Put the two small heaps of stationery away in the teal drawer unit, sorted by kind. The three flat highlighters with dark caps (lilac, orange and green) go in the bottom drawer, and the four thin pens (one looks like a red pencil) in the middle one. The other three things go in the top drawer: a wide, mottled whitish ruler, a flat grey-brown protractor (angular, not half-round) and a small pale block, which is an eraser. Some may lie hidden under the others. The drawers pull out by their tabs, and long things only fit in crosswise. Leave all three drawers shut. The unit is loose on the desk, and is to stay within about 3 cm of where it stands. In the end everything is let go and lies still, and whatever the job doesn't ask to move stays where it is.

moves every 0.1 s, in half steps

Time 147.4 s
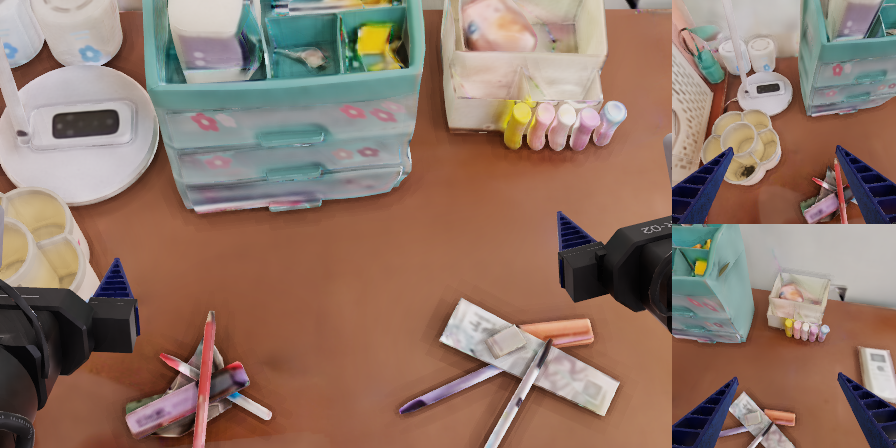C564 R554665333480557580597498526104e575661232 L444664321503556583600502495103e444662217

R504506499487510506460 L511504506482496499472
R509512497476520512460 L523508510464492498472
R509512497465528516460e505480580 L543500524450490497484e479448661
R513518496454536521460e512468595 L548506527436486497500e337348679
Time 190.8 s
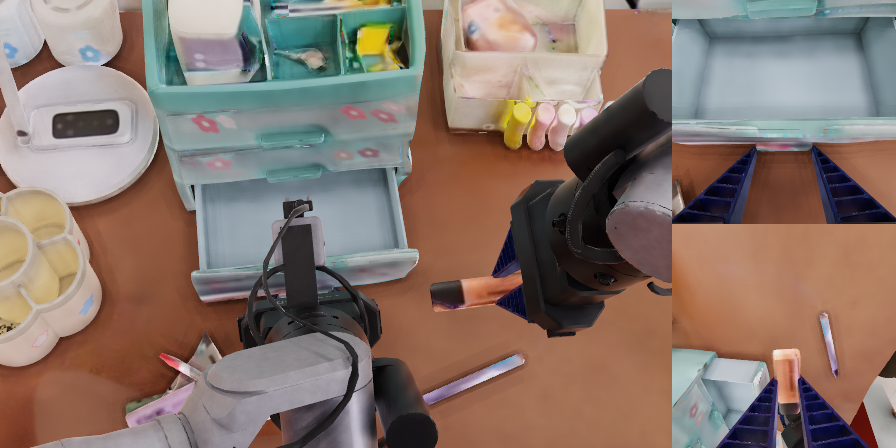C564 R535696326481597515512517402022e601626272 L491716333492574567599500512056e443638261

L502500490e495508491
hold
hold
hold
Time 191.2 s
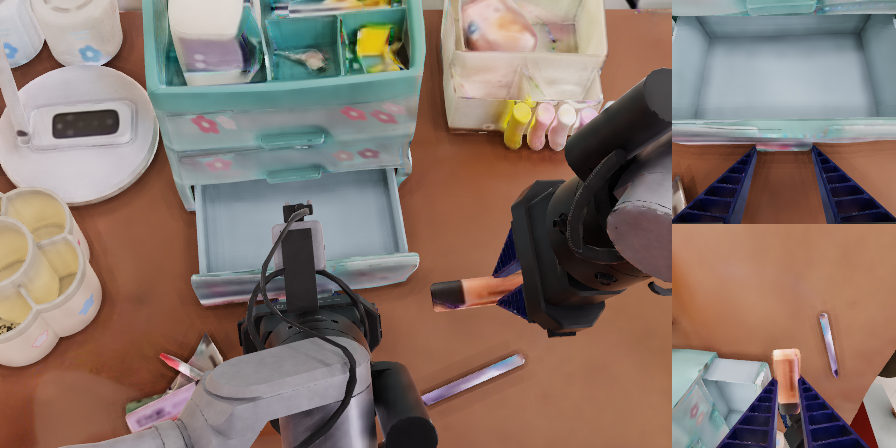C564 R535696326481597515512517402022e601626272 L491716333492574567599500511056e442639260

L500500498498500500514
L500500498498500500513
L502500502500500500509
L499498504
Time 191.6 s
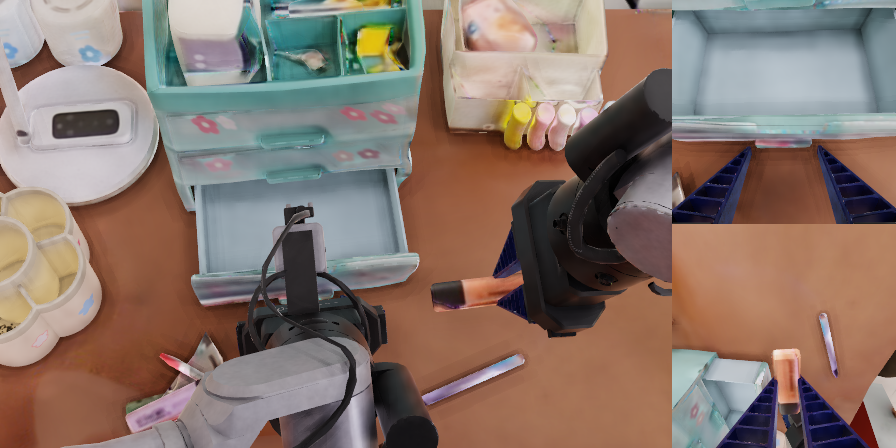C564 R535696326481597515511517402022e601626272 L491717332492575566599500511068e442639260

L499498504
hold
L500478486500498498500
L501458468
L498452467493474485500
L490456474485448471500
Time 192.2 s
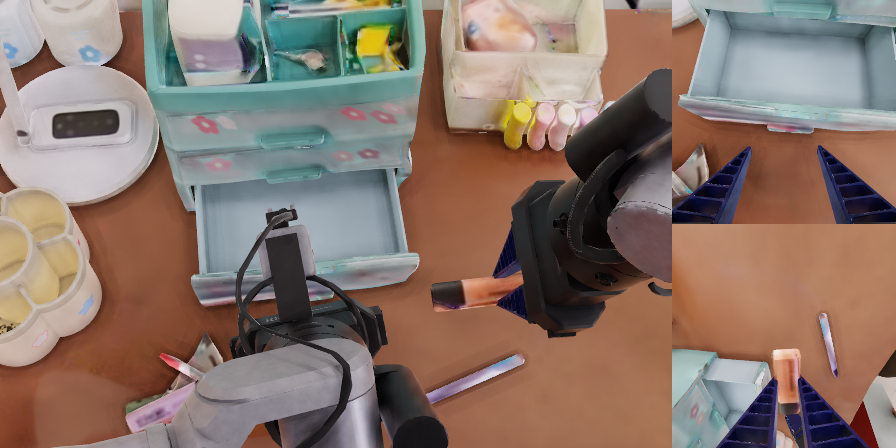C564 R535696326481597515511517402022e601626272 L490709327488578562596494526068e440638260

L484454485483442469500
L483460483483444469500
L475470480483442469500e498512487
L472480475483442467500e493516483
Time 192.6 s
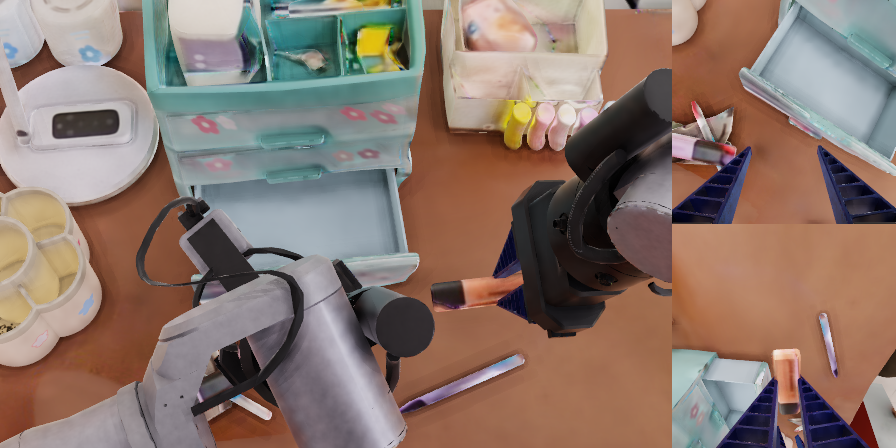C564 R535696326481597515511517402022e600626272 L485702323484588545573480566068e439639259

R476500512504500499490 L465492470481440466500
R449500526509502497490 L459498469483442469500
R418500541511500498490 L457500468483442469500
R406500551515500496490 L457502466481442468500
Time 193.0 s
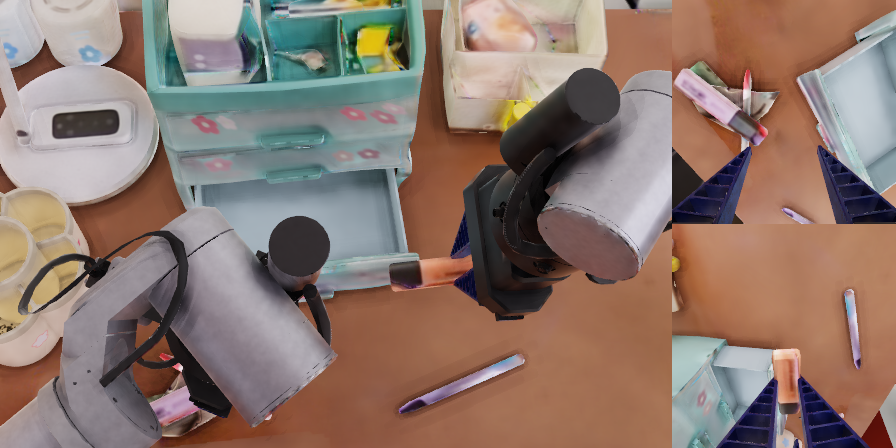C564 R523696333483596521511523403022e590627277 L477701316490596527532477592068e435642254

R399500554517502495490 L457500468483440469500
R401502554515502494490 L457500466483440471500e458502473
R403506554515500494490 L457500466483442469500e452498472
R407510557517502495490e387500507 L456500472483442469500
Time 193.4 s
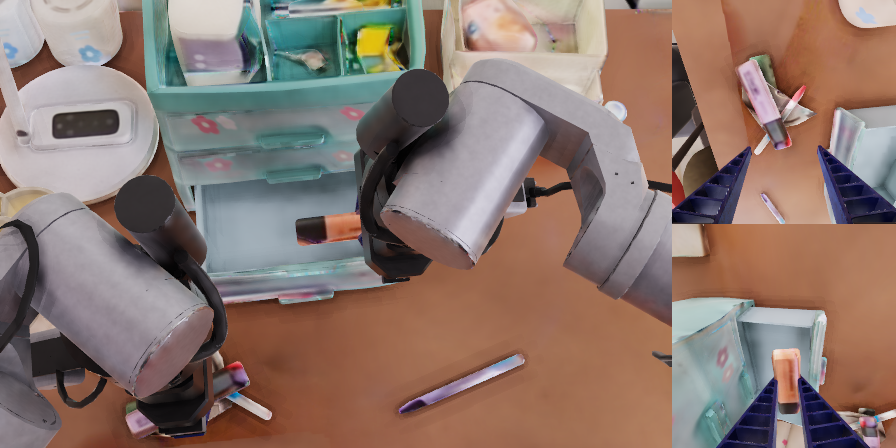C564 R502697344487593533511535407022e569627282 L468701309504599513484488598068e427643248

R443540547509502497490e410506495 L464502474486452475500
R476566536 L469500478489462480500
R505566531 L482500485492476486500e466488484
R501552520 L487500492495484493500e465478494
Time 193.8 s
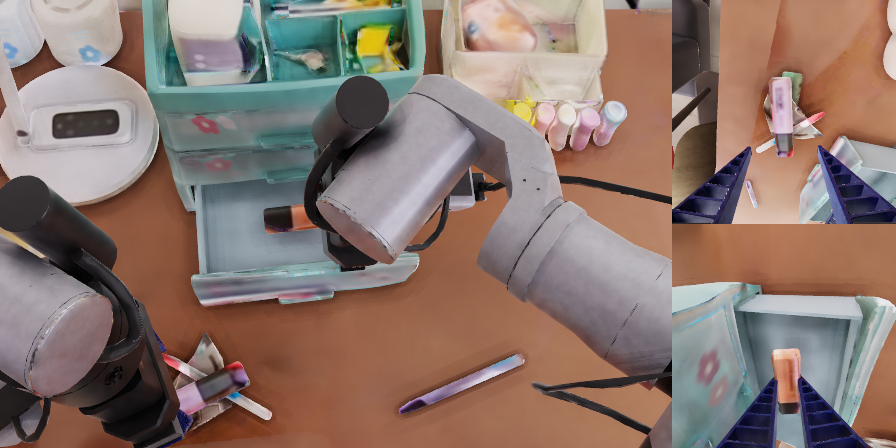C564 R496708351487593535511536407021e554628280 L463701306515599508459499591068e421644242

R501534516 L495500495498494498500
R502520511
R501506506 L503502496
Le491490505
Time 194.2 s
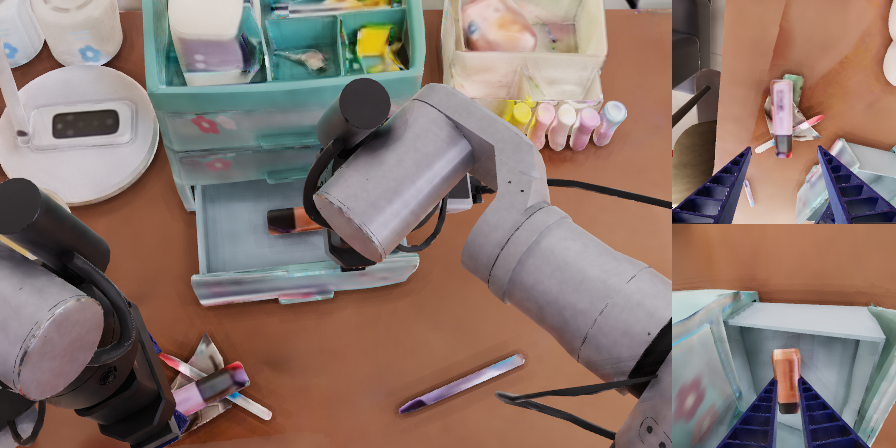C564 R496712353488593535510536407021e550627280 L462701305515598508458500591068e420643242

Le491490505
hold
hold
hold
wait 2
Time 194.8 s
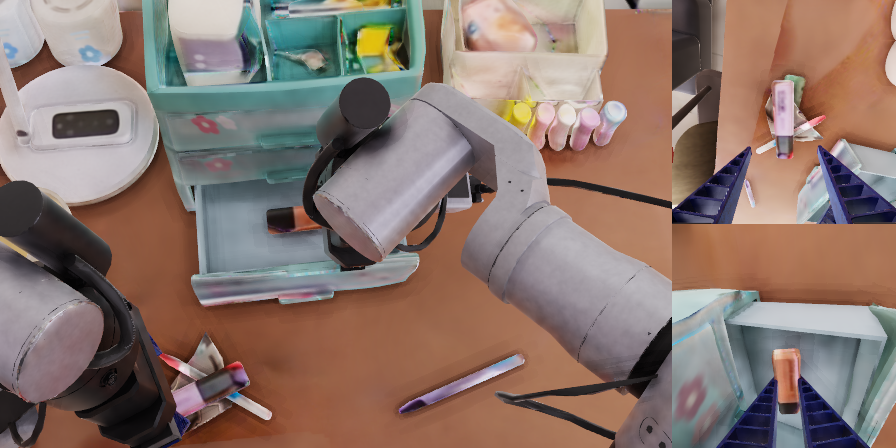C564 R496712353488593535510536407021e550627280 L462701305515599508458499591068e419642242

hold
R500500500500500500514 L500500500500500500473
R500500500500500500508 L500500500500500500473
R500500500500500500506 L500500500500500500486
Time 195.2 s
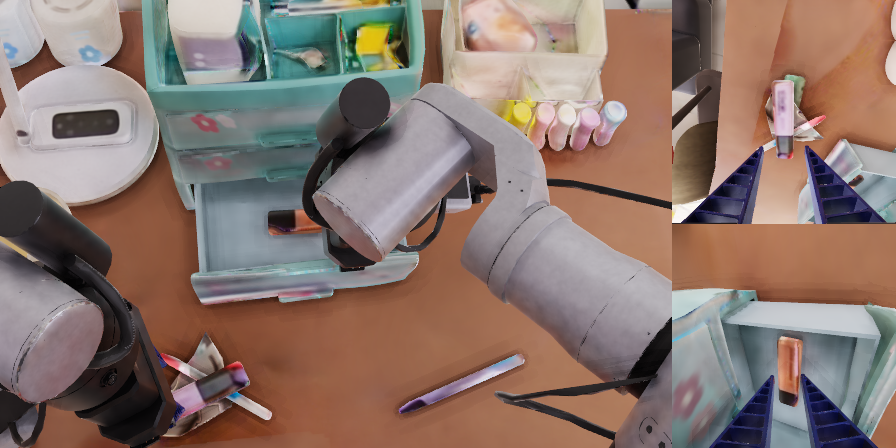C564 R496712353488593535510536407029e550627280 L462701305515599508458499591042e418642242

hold
hold
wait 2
R502474490 L500512500
R503446480 L500526500
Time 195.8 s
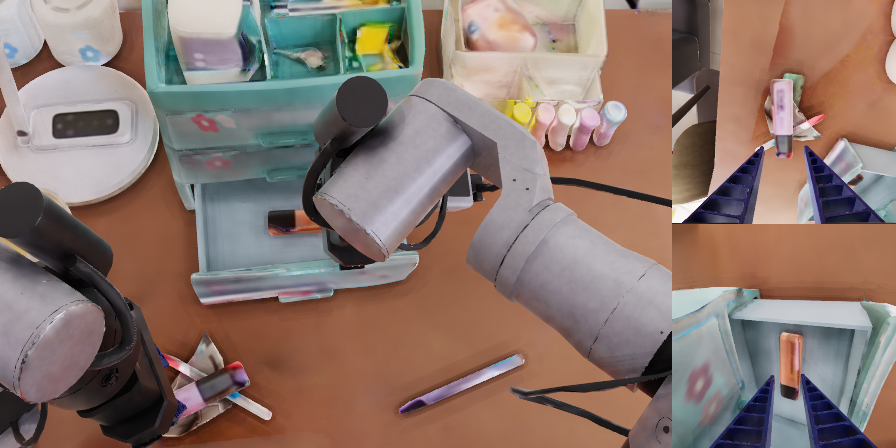C564 R496708352488593535510536407029e554627280 L463702306516598508458499591042e419642242

R511430459498496500500 L498544498498502500500
R520424441494492501500 L499554494
R547460427484484499500 L497548493
R567496418478480500500 L499540494498502502500e502502498
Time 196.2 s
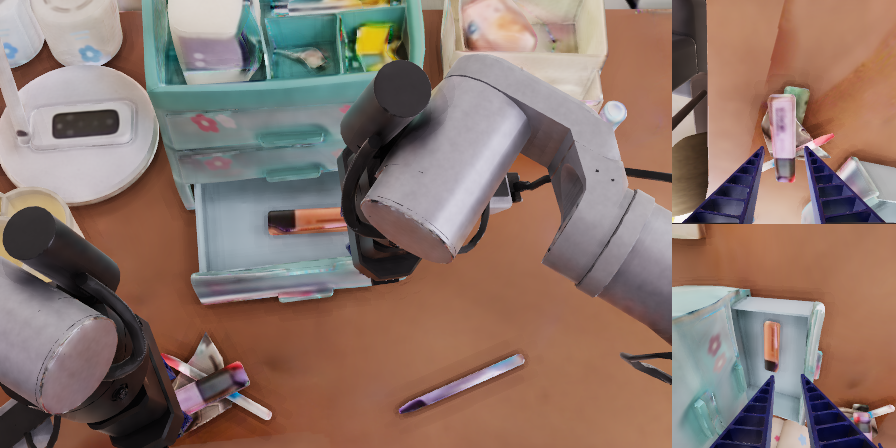C564 R503697339486595527518529406029e570628281 L463711305516598508459500591042e420644241

R581520417474482498500 L498528498e500500502
R579522416474480500500 L496516497
R579526418474480500500 L498508500
R581530418474480498500 L498504500
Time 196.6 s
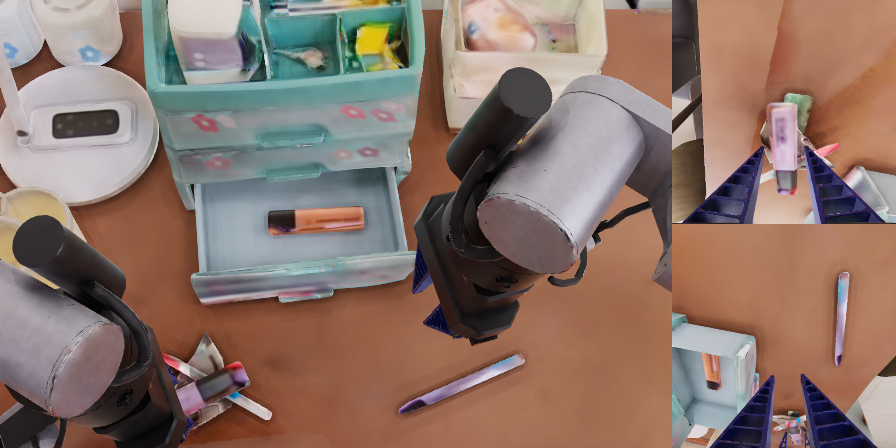C564 R520702322484598506533511406029e585630277 L463714305516599507460500592042e420644241

R567526430478484498500e539518474
R554520444482488499500e528518476
R533512463486492500500
R522508477492496499500
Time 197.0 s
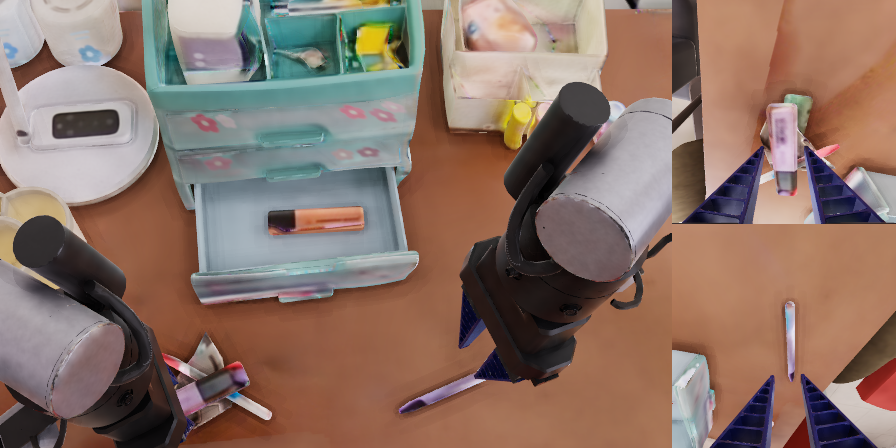C564 R529705313485599494541501409029e590632273 L463714305516599507460500592042e420644241

R512504488
R507502493
R501500496
R501500496
R503500496
R503500496
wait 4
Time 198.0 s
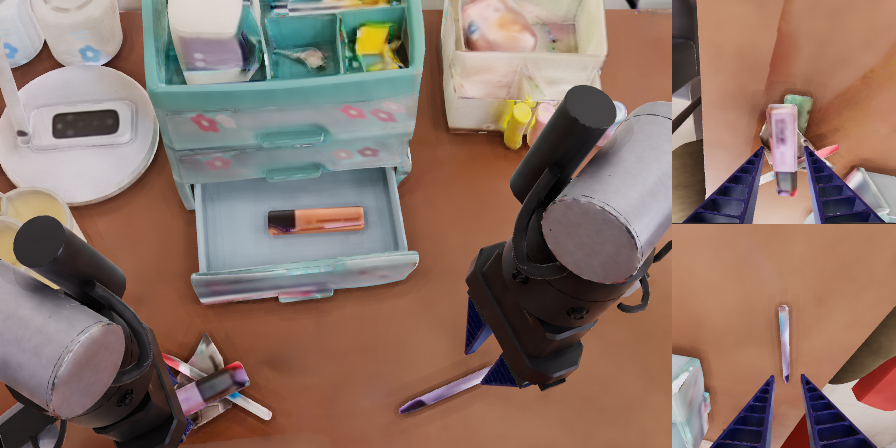C564 R530706312485599493541500409029e591632273 L463714305516599507460500592042e420644241

hold
L500500500500500500460
L500500500500500500460
L500500500500500500474
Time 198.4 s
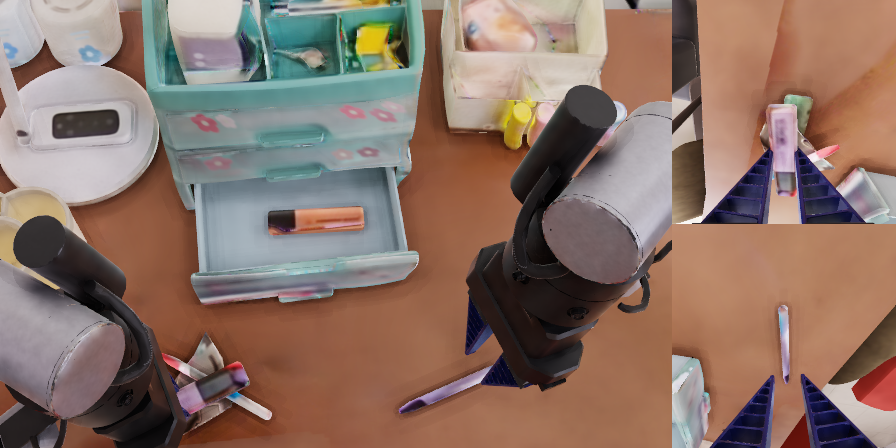C564 R530706312485599493541499409029e591632273 L463714305516599507460500592022e420644241

L500500500500500500479
L500500500500500500479
L500500500500500500479
R500512500 L500474500
R500524500 L502448502
R502540500 L521438542511508506490
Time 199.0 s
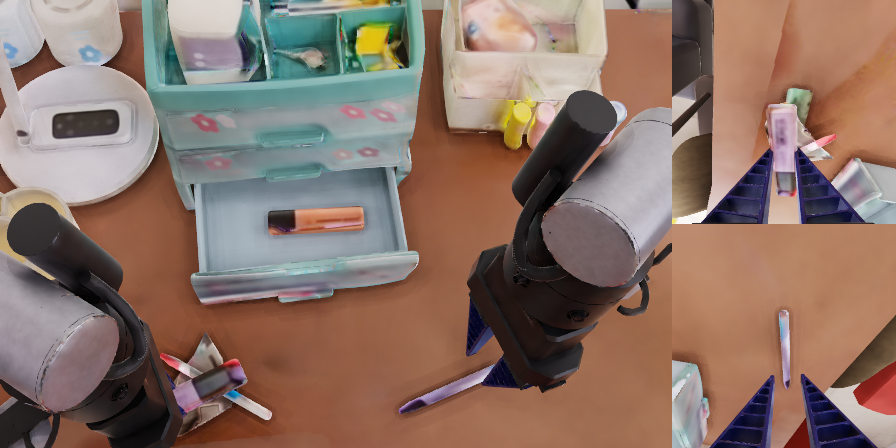C564 R531709312485599493541500409029e591633272 L463708306514599507461499592022e420642243

R500550498500502500500 L540446576518514511490
R500546498 L554458588522518514490
R500536498 L552468590521518518490
R500524500 L554474590521518518490
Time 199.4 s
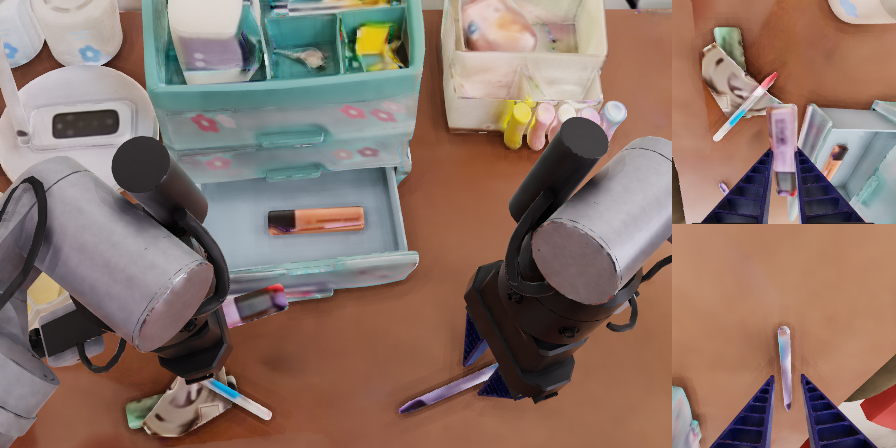C564 R531717312485599493540500408029e589636271 L473700324505598521473481595022e430638255

R500516498 L553476592522516516490
R498508500 L551484592521516518490
R496504499 L553488592521518518490
R496502499 L534520573512512512490
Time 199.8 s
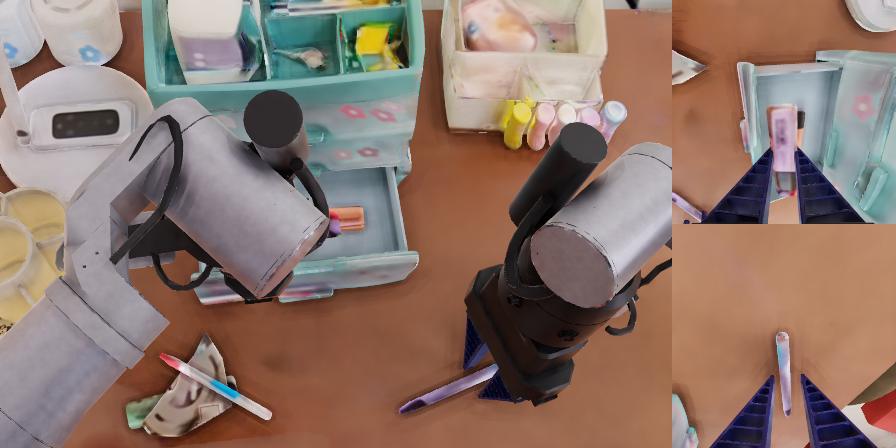C564 R531718312485599493540500408029e589636271 L484698343497593536488464593022e443633265

L513550555507504507490
L496558534
L496548522
L496530513
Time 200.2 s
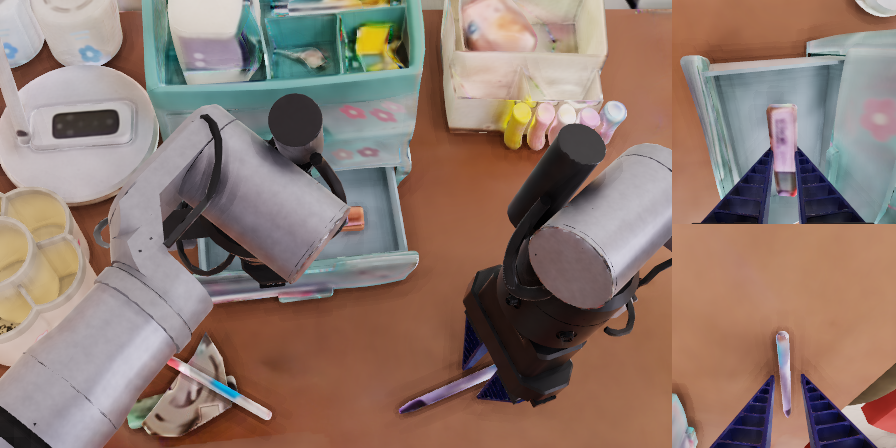C564 R531718312485599493540500408029e589636271 L484708349495593537490462592022e452632267

L497518508
L499506506
hold
L502496502
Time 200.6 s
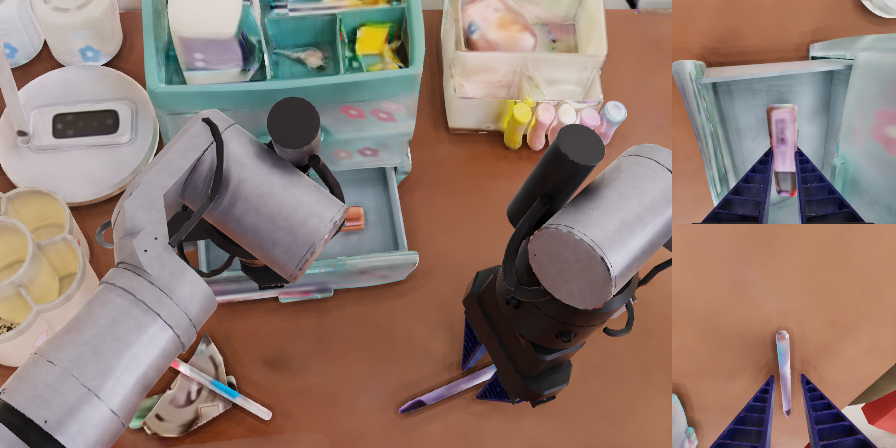C564 R531718312485599493540500408029e588636271 L484710350495593537490462592022e453632267

L502496502
L502496502
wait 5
R500500500498500500471 L500500502498500500514
R500500500498500500471 L500500500498500500508
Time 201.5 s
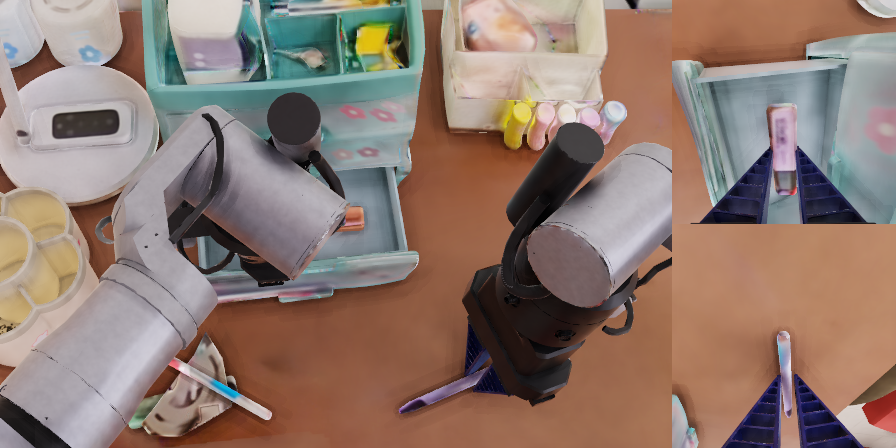C564 R531718312485599493540499408012e588636271 L484710350495593537490463592027e453632268

R500500498500500500485 L500502500500500498505
R500500498500500500493
R502500500500500500493
R502500500500500500493
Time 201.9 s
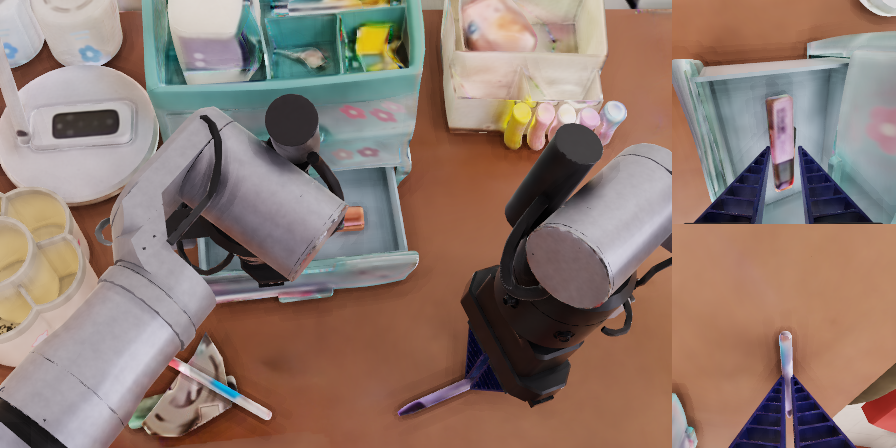C564 R531718312485599493540499408008e589636271 L484710350496593537490462592030e452632267

hold
R502472502 L502474490
R502446502 L504448478
R502418525508512503492 L512436467503512507500
R506404538513522504492 L515436460504522513500
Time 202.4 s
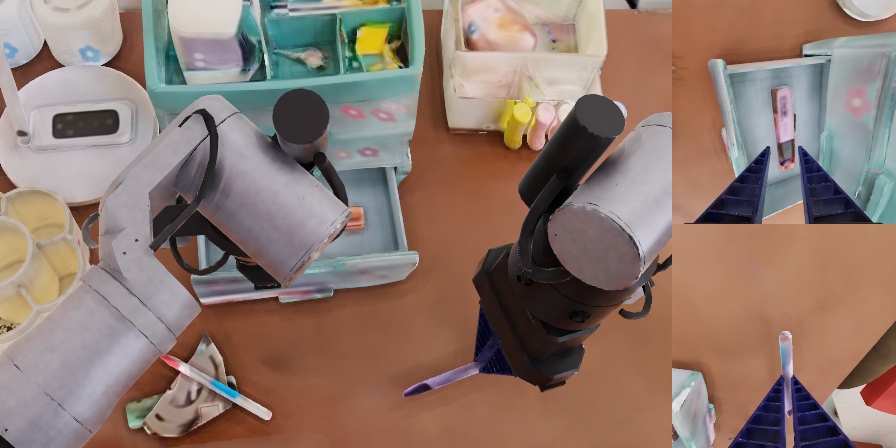C564 R532706314484599496534502406008e592633272 L485700345494592538496462592030e447632267

R508398548517524505493 L517462460506540523500
R506400550519526505492 L516486464508554534500
R507416544515524505492e518484501 L517502458508558538500
R506434536511518504492e510488502 L517502460508558538500
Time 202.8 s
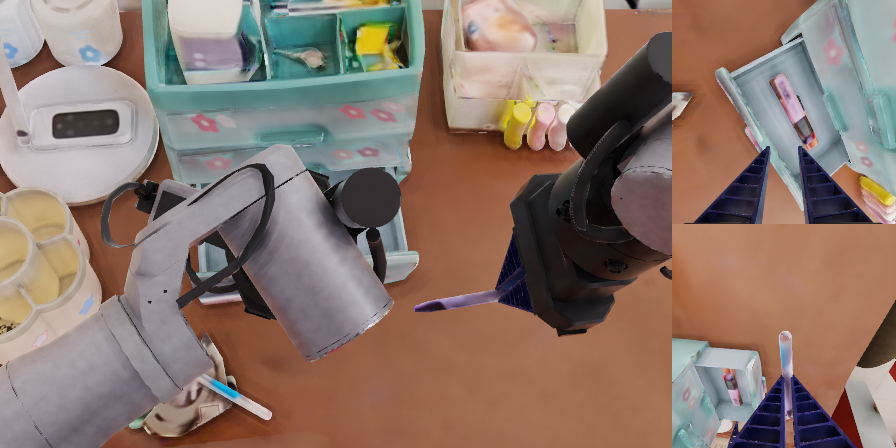C564 R534688323482598510516513402008e598628272 L488696337488588546539461583030e443632266

R502456523508512503493 L517506462506558538500
R504472515506506501492 L516508466508558536500
R501486506 L513514474508558536500e489508492
R501494504 L510524475508558538500e493510491
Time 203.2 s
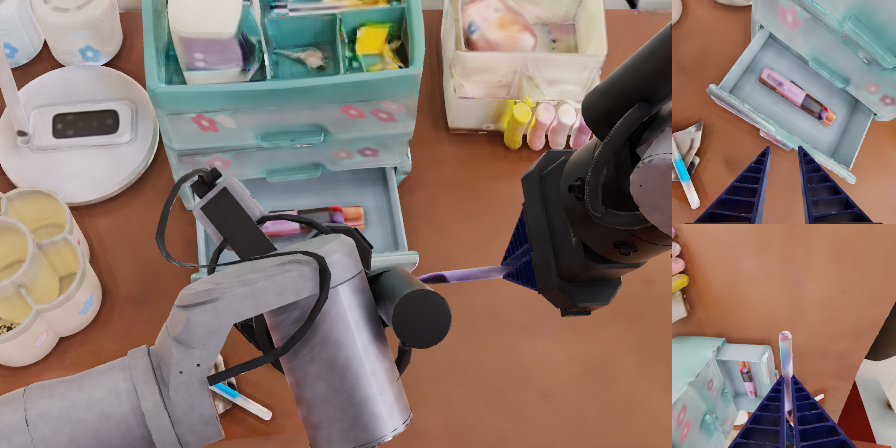C564 R534683326481597514511516402009e599626273 L490698332487581557579474555030e440632265

L510534479506556536500
L507540483506558536500
L502532490507548532500
L502528490506538525500
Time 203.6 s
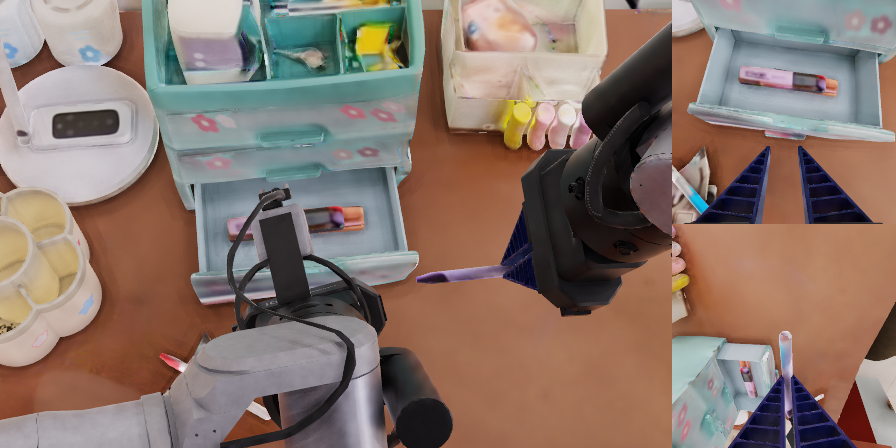C564 R534683326481597514511516402009e599626273 L491705329491576565598494521030e439632264

Re508488503 L503516494504524515500
Re508488503 L501512494500514510500
L502504500501508504500
Le497508493
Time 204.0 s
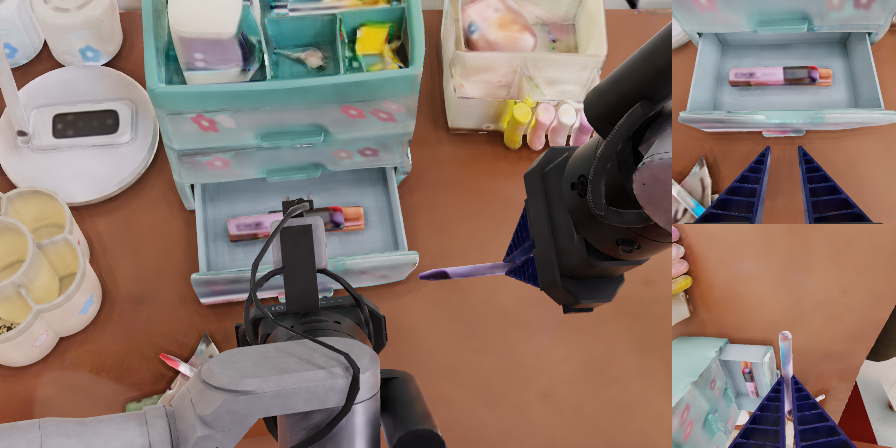C564 R535683326481597514511516402009e600625273 L492707329493575566599500511030e439632264

Le499508494
hold
hold
hold
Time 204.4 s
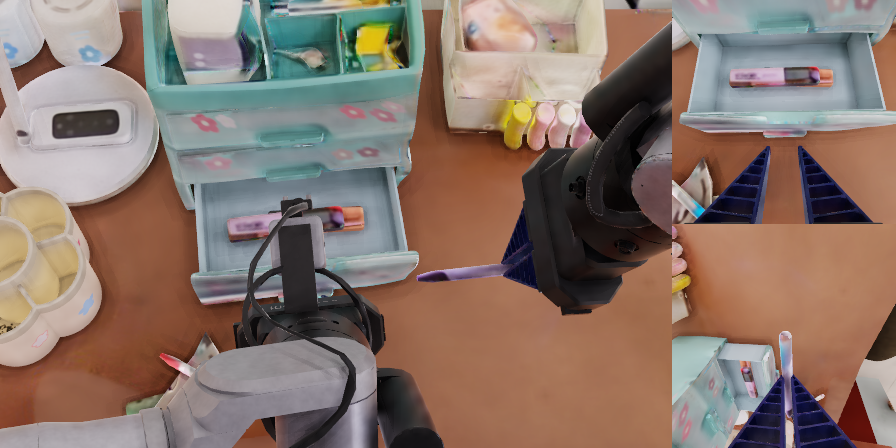C564 R534683326481597514511516402009e600625273 L492707329493575566599500511030e439633264

hold
hold
L498510522508500501540
L494520546514500502540
L487522563518500503531
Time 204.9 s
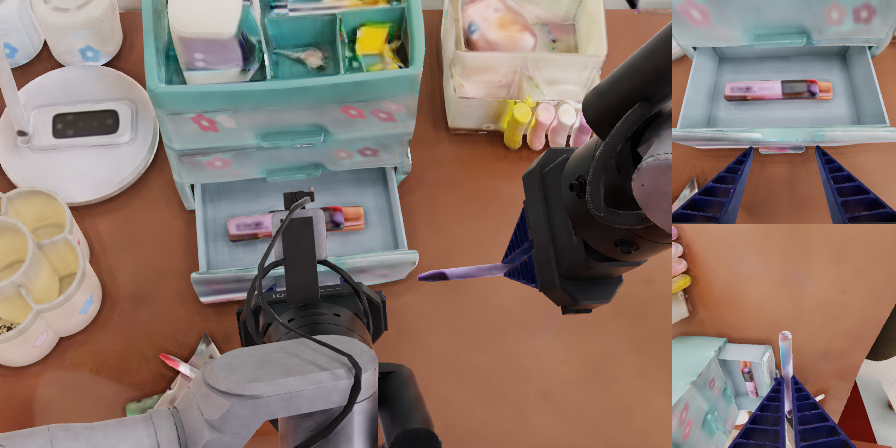C564 R535683326481597514511516402009e600625273 L492709336493569572599499510067e441634263

L485510577522500504512
L484506582524498504500
L484504584524498504500
L485502564513500504500
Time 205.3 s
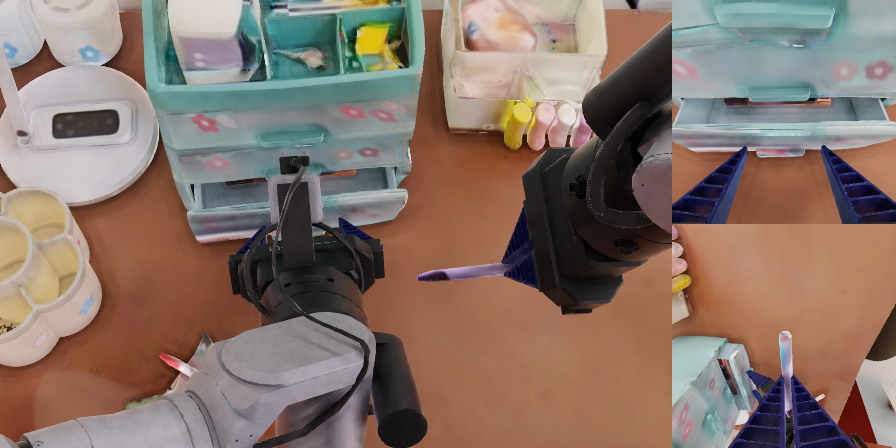C564 R535683326481597514511516402009e600625273 L490710352492557582599499511075e447636263

L486500544e522504502
L492498533e518502501
L494498523
L495498515
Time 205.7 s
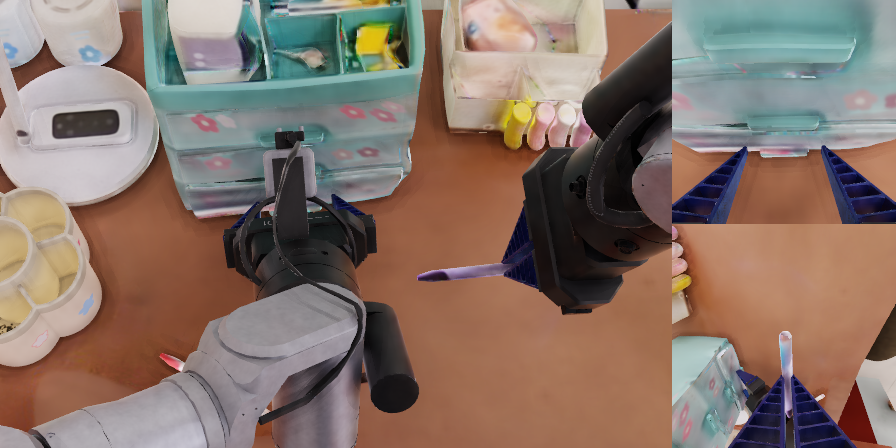C564 R535683326481597514511516402009e600625273 L488710357491556582599500510075e451637264

L498498512
L499498508
L499498504
L502478490
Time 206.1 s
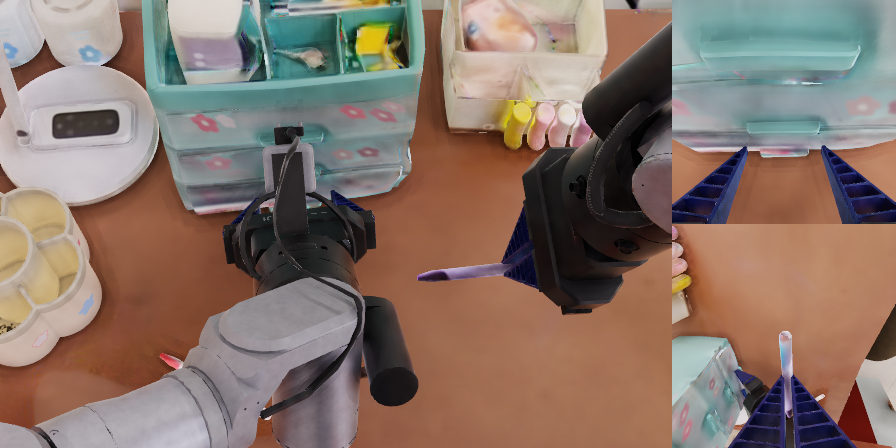C564 R535683326481597514511516402009e600625273 L488710358491556582599501511075e451636264

L502460474
L506458489
L507462509
L499472518
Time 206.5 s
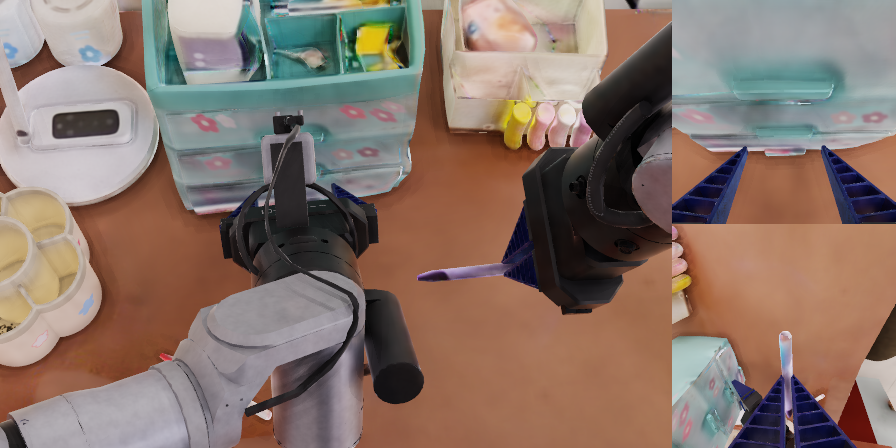C564 R535683326481597514511516402009e600625273 L488702357491556582599501511075e446634265

L500486514
L499496506
L499496504
hold
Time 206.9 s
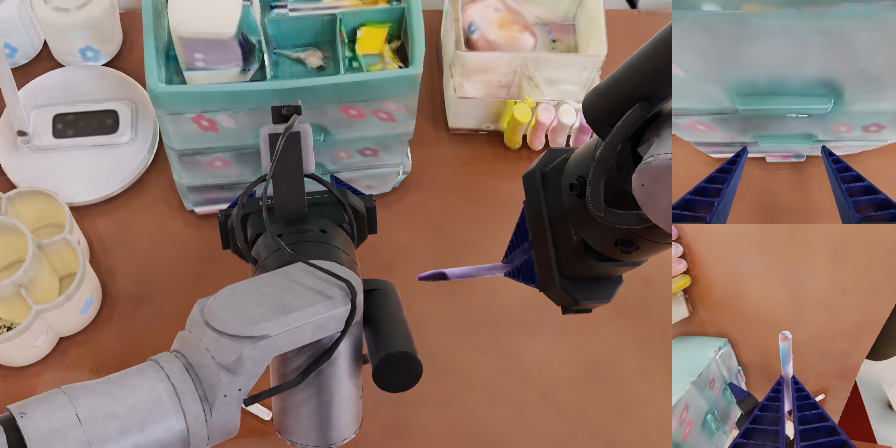C564 R535683326481597514511516402009e600625273 L488701358491556582599501511075e446633266

hold
L500498502500500500465
L500498502500500500465
L500500502500500500479
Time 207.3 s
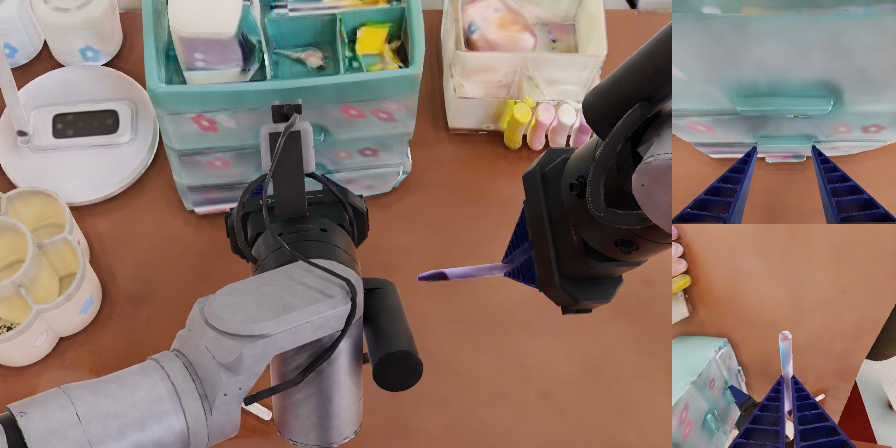C564 R535683326481597514511516402009e600625273 L488701358491556582599501511056e446633266

L500500502500500500485
L500500502500500500485
L500500500500500500485
L503500482496500499490
L504500464490500498490
L507500444484500497490
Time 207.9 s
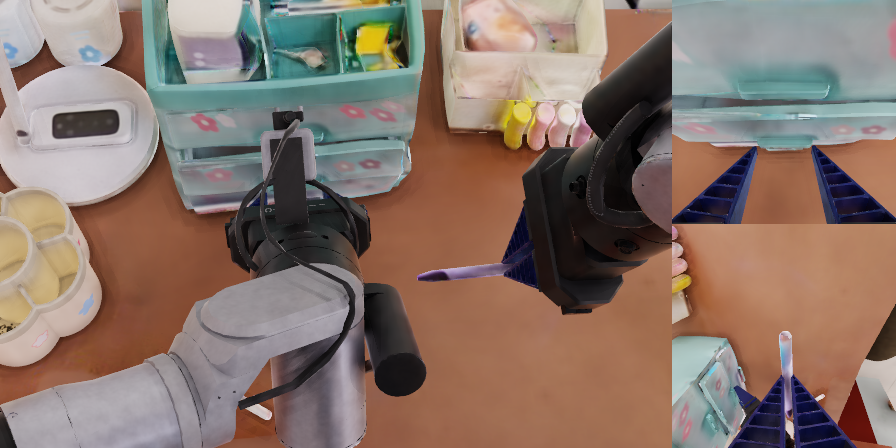C564 R535683326481597514511516402009e600625273 L489701353491560579599501511056e444632266

L510500431482500497490
L511500427482500497490
L511500427480500497490
L510500439484500497490
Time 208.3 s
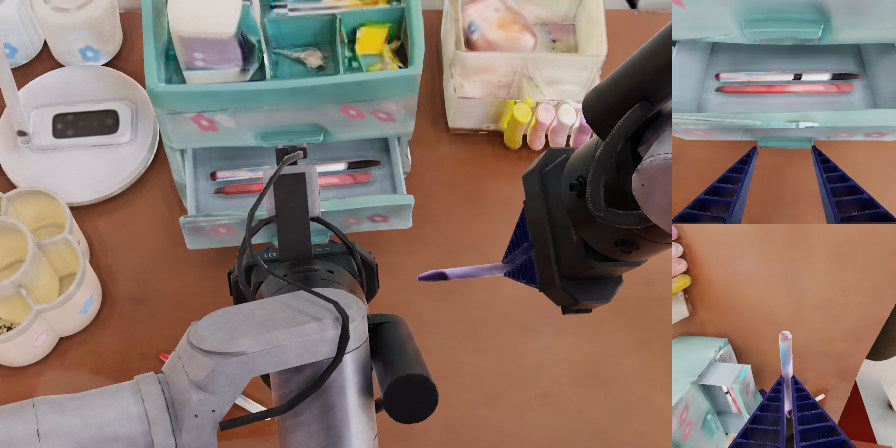C564 R535683326481597514511516402009e600625273 L490701339492570570599500511056e439632265

L508498451488500498490e490512488
L506500466492500499490e492514488
L504500478494500499490
L502500488
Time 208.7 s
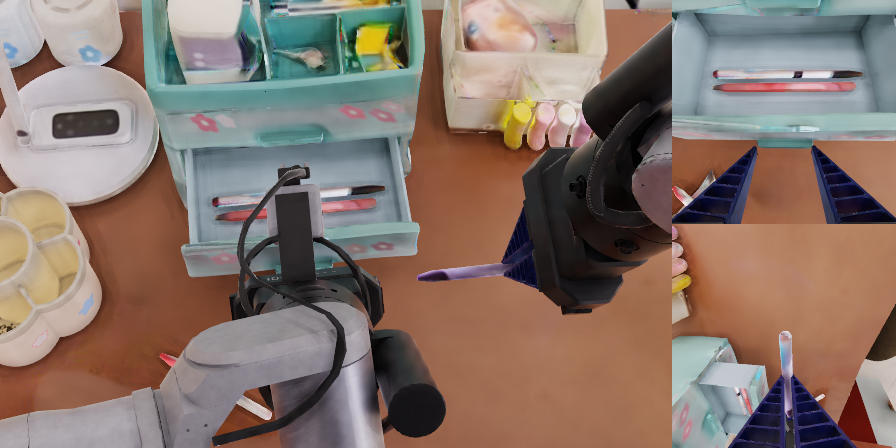C564 R535683326481597514511516402009e600625273 L491701333492574566599500511056e438633264

L503500496
L502500498
L500500498
hold
L500500498500502500514
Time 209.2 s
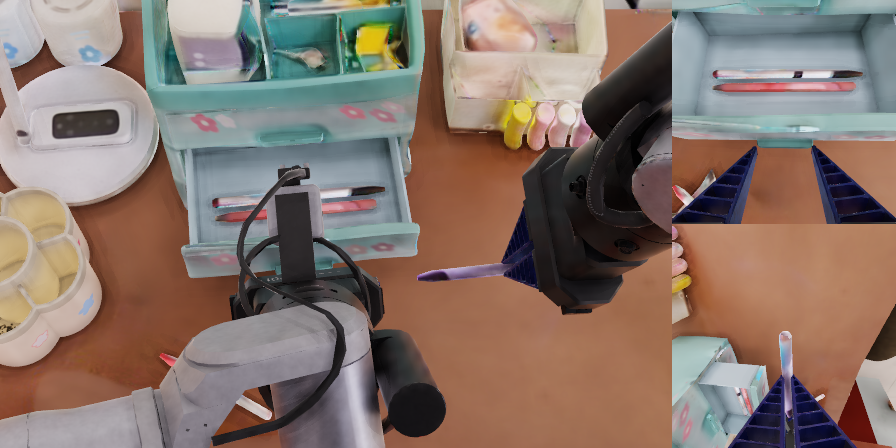C564 R535683326481597514511516402009e600625273 L491701333492574566599500511057e438633264

L500500498500502500513
L500500498500500500509
hold
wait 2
L499484480498498498500
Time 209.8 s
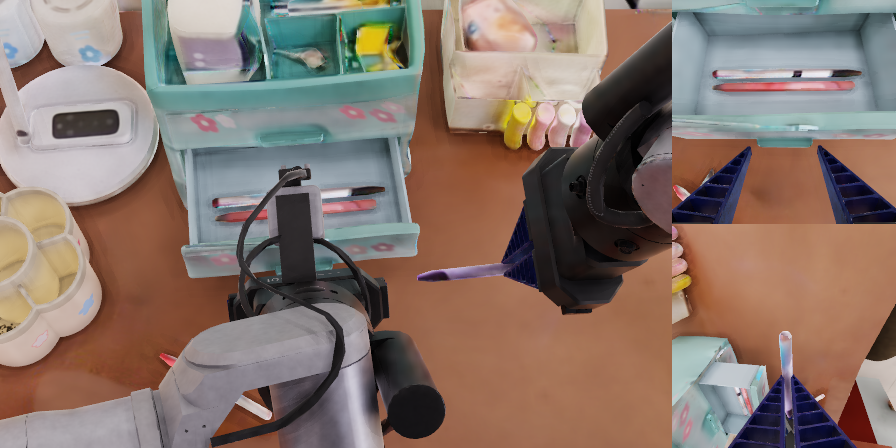C564 R535683326481597514511516402009e600625273 L491701332492575566599500511068e438633264

L499468459497496495500
L492482454477478482500
L481502454459462469500
R476500512506500499492 L470504464457454466500
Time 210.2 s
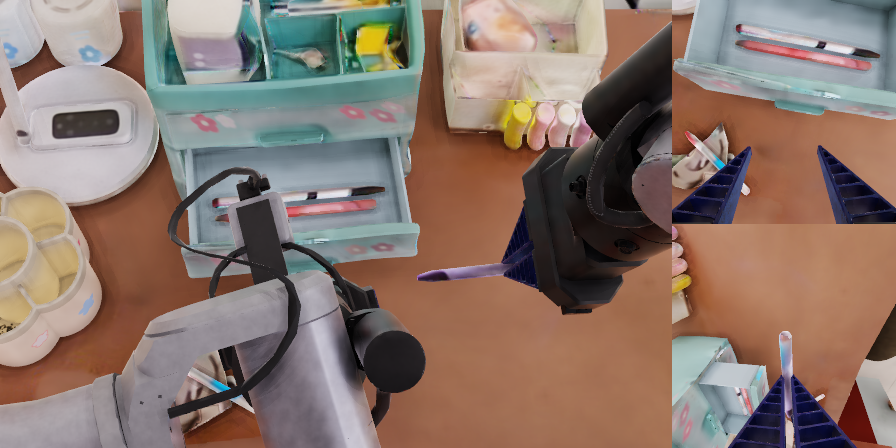C564 R534683327482597515511517402009e598625274 L489699322495588548595489531068e434632263

R451498524511502498492 L466508464457454466500
R419498535514500498492 L468508462457454466500
R407498545517500497492 L466510462457454466500
R401498546519502495492 L468510462455454466500
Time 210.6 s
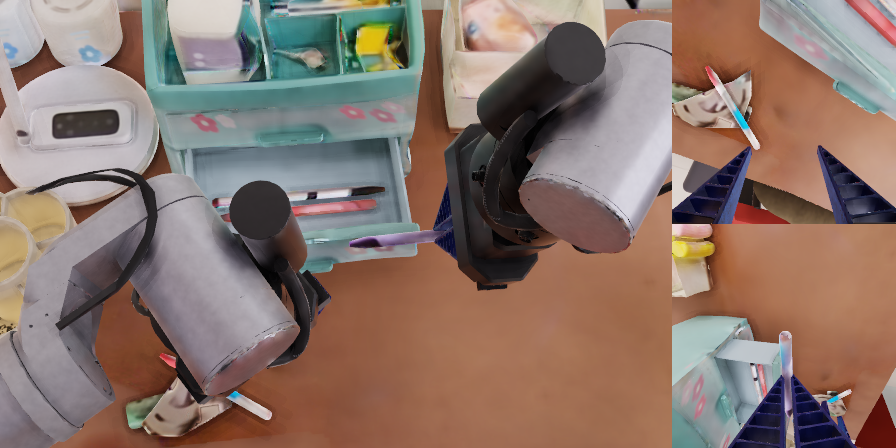C564 R518682335484595527510528405009e586626279 L483701312508598516575483564068e429633259

R404498549519502495492 L466512462455454466500
R405500547519500497492 L471510469464462474500
R406502549519502495492 L474510473469468478500
R436532542511502496492e421508501 L487504484480480484500
